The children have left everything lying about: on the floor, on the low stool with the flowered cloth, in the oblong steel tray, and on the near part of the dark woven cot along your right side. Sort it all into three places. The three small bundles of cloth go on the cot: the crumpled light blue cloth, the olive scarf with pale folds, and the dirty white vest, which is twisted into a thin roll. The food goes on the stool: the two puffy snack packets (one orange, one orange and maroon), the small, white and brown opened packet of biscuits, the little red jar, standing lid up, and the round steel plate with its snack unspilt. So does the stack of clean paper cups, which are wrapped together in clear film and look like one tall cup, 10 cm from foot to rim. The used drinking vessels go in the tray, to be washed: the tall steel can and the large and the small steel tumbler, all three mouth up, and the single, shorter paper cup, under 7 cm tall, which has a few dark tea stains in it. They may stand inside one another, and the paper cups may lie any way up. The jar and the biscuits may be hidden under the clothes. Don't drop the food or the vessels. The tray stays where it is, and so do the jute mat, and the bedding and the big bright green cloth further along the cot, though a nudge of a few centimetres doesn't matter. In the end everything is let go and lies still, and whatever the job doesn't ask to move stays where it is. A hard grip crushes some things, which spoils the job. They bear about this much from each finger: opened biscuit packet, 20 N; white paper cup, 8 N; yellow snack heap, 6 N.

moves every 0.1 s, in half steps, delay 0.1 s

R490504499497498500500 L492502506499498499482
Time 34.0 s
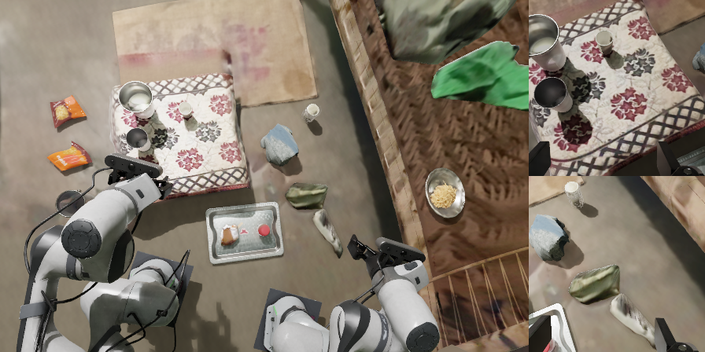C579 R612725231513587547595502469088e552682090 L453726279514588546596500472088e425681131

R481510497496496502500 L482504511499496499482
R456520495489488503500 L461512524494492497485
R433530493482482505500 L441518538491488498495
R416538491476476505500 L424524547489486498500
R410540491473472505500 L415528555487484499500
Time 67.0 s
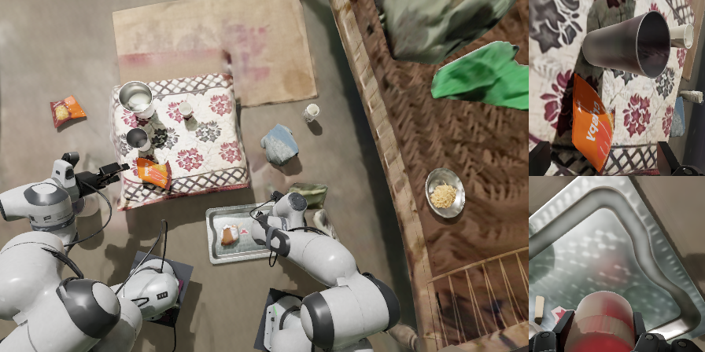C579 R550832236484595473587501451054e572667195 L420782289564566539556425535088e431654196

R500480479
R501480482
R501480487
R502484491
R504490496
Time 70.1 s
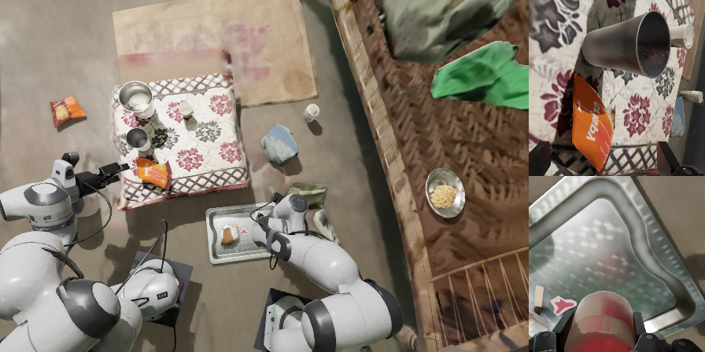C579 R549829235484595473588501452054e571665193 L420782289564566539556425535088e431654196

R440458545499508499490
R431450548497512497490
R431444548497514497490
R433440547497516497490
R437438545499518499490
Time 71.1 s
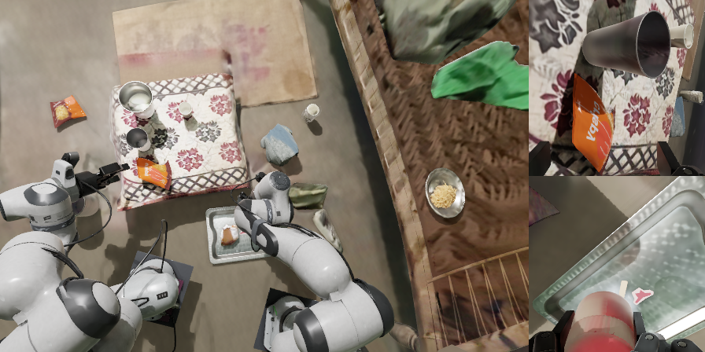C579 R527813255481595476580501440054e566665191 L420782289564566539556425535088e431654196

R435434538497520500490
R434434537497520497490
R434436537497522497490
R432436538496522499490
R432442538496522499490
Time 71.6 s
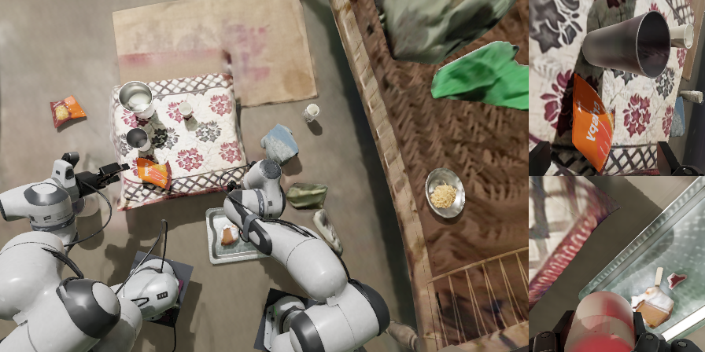C579 R515802264478595479574502432054e564665191 L420782289564566539556425535088e431654196

R431446540496520499490
R427452542496520499490
R424460545496520499490
R423468546494520497490
R421476547494520497490
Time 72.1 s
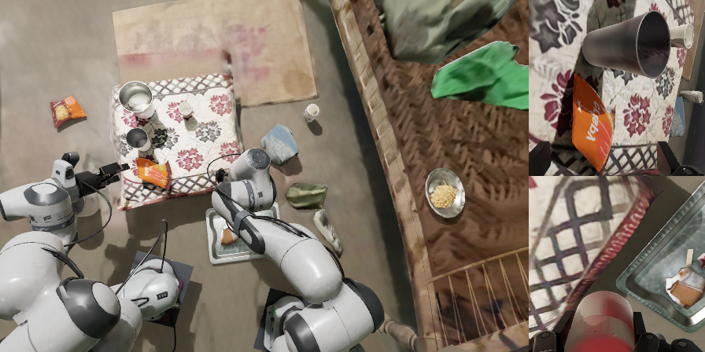C579 R502793273475595482566503425054e561666192 L420782289564566539556425535088e431654196

R422484550494518497490
R423490554494518497490
R425498556496518496490
R426504557494516495490
R426514557494516495490
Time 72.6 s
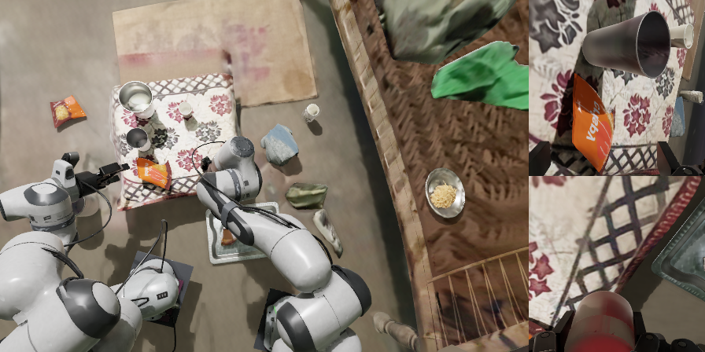C579 R486789283472595484557503418054e556672200 L420782289564566539556425535088e431654196

R426522560494514495490
R430536558497512494490
R437544554497510494490
R455540540497508494490
R474544528497506494490
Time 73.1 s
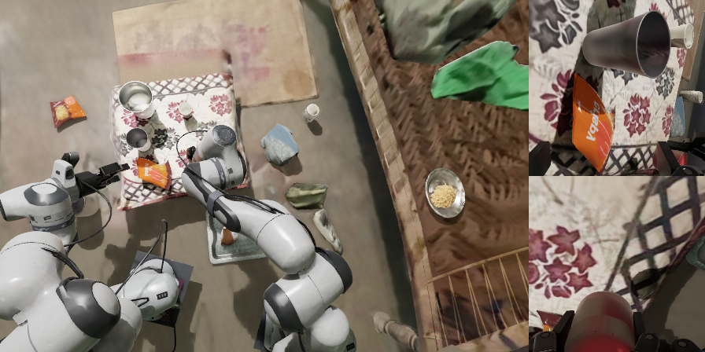C579 R475794291471594484553502415054e552680207 L420782289564566539556425535088e431654196

R489544517498504493490
R499544510498504493490
R502534507498504493490
R499530507500504494490
R499524507503504494490
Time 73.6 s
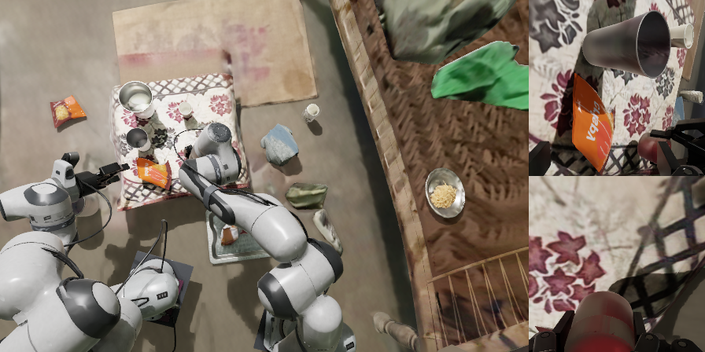C579 R474801292471594482553500415054e550686211 L420782289564566539556425535088e431654196

R499524507503504494490
R499524507503504494490
R500518506503502494490
R499520507503502494490
R499520507503502494490
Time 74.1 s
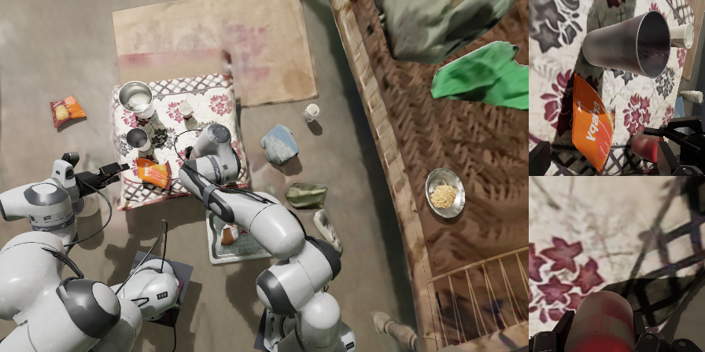C579 R474804292471594482553500415054e549688212 L420782289564566539556425535088e431654196

R499518507503502494490
R500514508504504496490
R500510508504504496490
R502506507504502496519
R502504504503502494519
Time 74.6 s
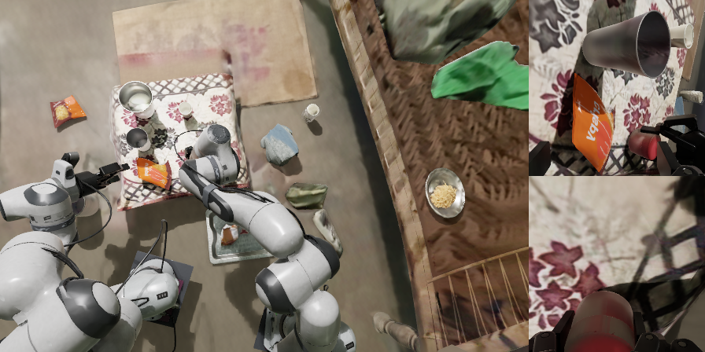C579 R474806292471594482553500415054e549688213 L420782289564566539556425535088e431654196

R502504504503502494519
R500504503501502496513
hold
hold
hold
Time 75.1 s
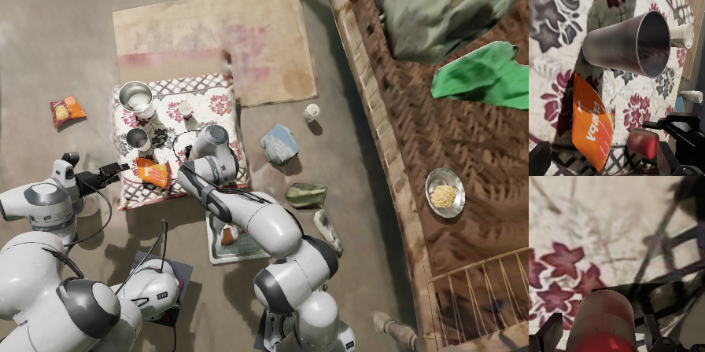C579 R474806293473595483552500415073e548689212 L420782289564566539556425535088e431654196

hold
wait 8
R503490500
R506480503
R513452506
R523426507
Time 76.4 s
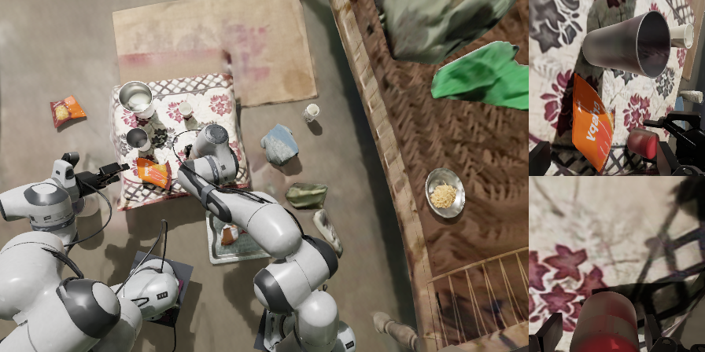C579 R473805294473595484552501414073e548688212 L420782289564566539556425535088e431654196

R537398501499500499515
R549380494499500499515
R561394466497492497512
R568416437497484497500
R571450410498476496500
